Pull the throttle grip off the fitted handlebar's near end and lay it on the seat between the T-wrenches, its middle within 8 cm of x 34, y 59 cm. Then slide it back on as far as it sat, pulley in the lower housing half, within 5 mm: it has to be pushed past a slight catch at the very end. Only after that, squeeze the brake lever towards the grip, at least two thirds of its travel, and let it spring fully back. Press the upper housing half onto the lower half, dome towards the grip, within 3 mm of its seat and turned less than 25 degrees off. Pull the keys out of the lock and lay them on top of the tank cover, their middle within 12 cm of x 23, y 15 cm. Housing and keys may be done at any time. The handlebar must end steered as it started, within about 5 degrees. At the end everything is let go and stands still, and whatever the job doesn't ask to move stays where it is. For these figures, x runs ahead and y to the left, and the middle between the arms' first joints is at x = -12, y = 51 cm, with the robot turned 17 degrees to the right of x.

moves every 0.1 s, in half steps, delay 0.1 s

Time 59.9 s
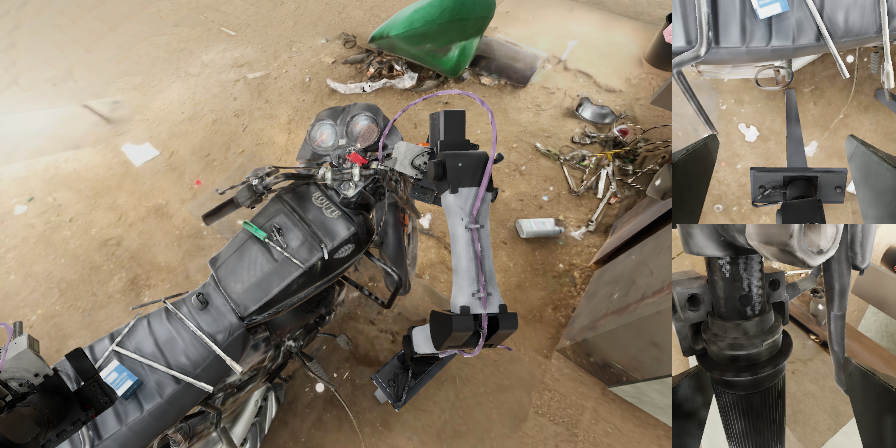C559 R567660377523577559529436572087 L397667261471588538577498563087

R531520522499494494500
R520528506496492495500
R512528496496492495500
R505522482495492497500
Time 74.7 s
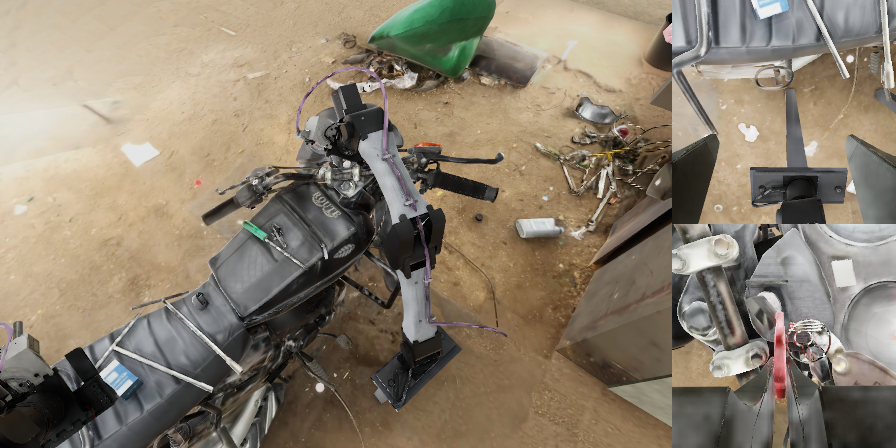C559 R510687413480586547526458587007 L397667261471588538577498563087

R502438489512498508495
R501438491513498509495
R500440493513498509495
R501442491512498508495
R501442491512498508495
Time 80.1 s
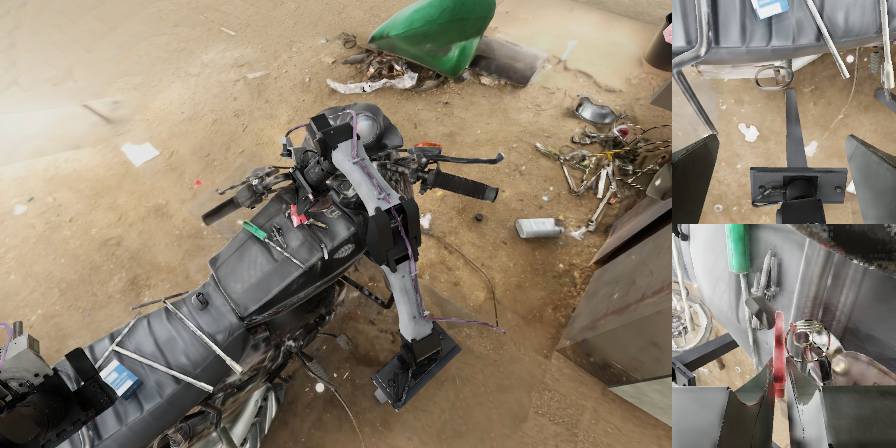C559 R475701378436574481552560561007 L397667261471588538577498563087

R498506489
R498506489
R498506489
R498506489
R498504492
R496502495
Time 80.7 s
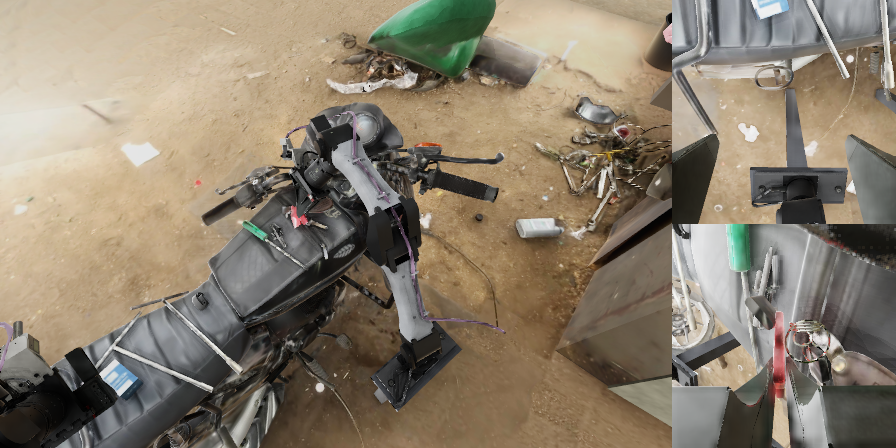C559 R475701377436574480552561560007 L397667261471588538577498563087

R498502496
hold
hold
hold
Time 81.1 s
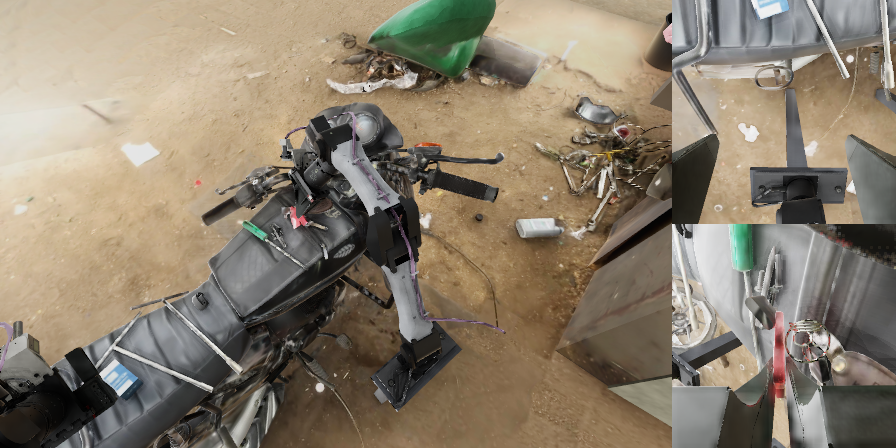C559 R474701377436574479551562560007 L397667261471588538577498563087

R500502500500502500525 L504512524503516499483
R500502500500502500525 L507526548504532500483
R509490501498500499519 L513540565507546500490
R517476504 L523546572507554497500
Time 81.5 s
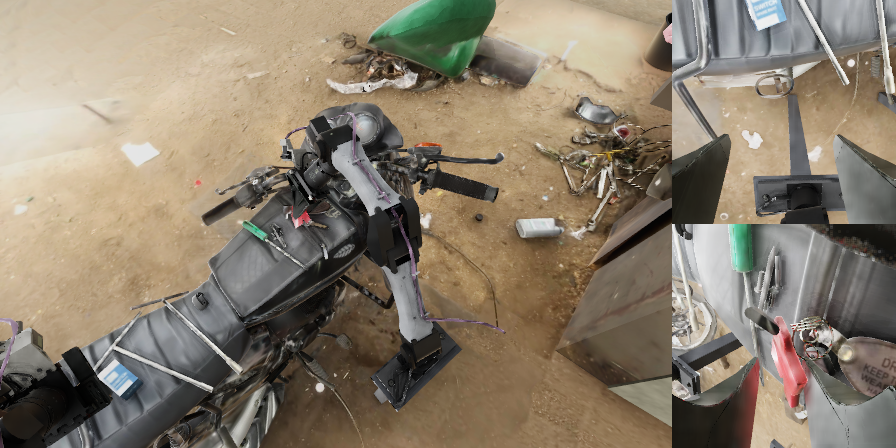C559 R474701377435574480552562559030 L396668265472587541581499558070

R522462510504500500500 L526546574507556497500
R525460521509500504500 L524546577507558497500
R536460507520502499500 L524548577508560495500
R544452498533506497500 L526550578508560495500
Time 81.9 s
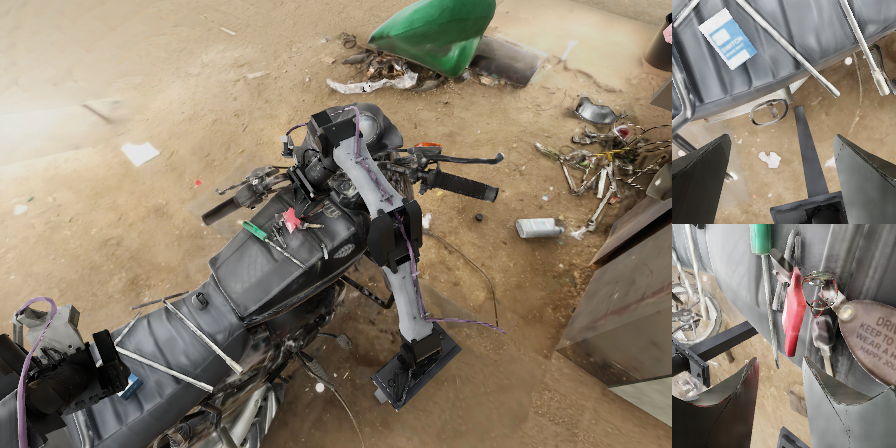C559 R476695374436574479552562559030 L398674276483585550593497536070

R550448482545510493500 L528548578508560495500
R552446471549512491500 L528548578509562497500
R546466473546514487500 L528548578509562497500
R538488474541516484500 L528548578509562497500
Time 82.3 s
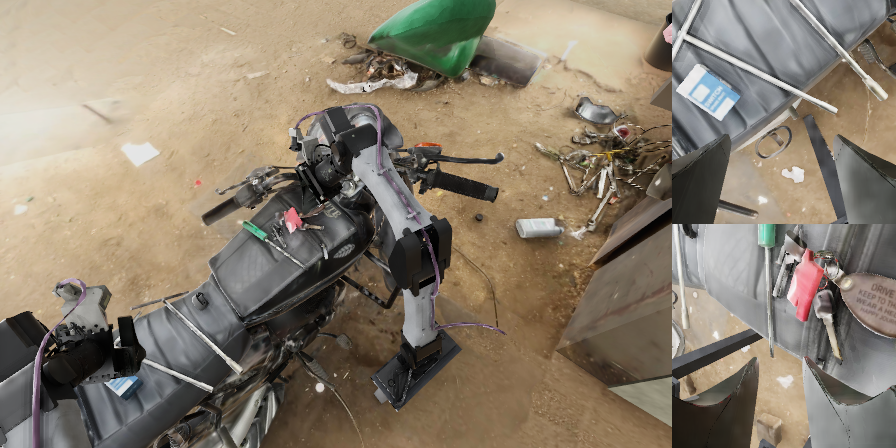C559 R482684371433574501552546571030 L400681287498583556600496509070

R526510478539518480500 L530546579511562498500
R524516482539520480500 L527540579513560499500
R522518488539522480500 L526532581516560501500
R523518491541524481500 L524526584518562502500
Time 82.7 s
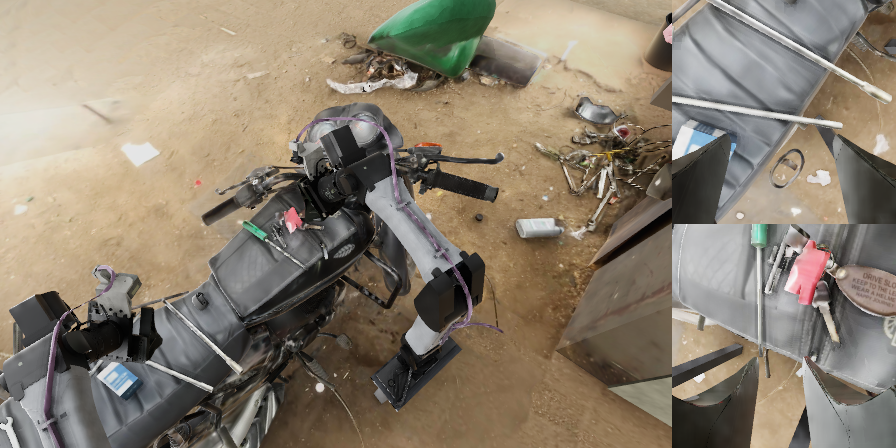C559 R484681364436573522557526578030 L403691297516582555598493481070

R520520494542526482500 L523524586521562501500
R522520495543526480500 L524526584519562500500
R524520496543528480500 L529528581517562499500
R526518500545528481500 L528530582517562499500
